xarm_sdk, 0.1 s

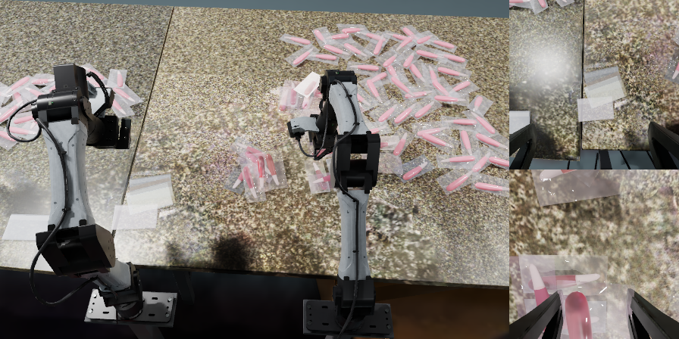R 455 -187 75, -11 21 -97, 98 18 -7, 55. L 278 312 305, 46 1 -89, 2 -100 0, 98. Camera -357 -56 1102, 58 3 -81, 5 -100 0
right.set_servo_cartesian([455.4, -186.9, 74.9, -175.9, -13.1, 99.7])
right.set_gripper_position(473)
left.set_servo_cartesian([278.0, 312.3, 304.7, -179.8, -27.1, 1.3])
left.set_gripper_position(850)

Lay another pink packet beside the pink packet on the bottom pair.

right.set_servo_cartesian([453.1, -187.9, 51.0, -173.5, -13.3, 100.1])
right.set_gripper_position(423)
left.set_servo_cartesian([278.1, 312.2, 305.0, -179.8, -27.2, 1.3])
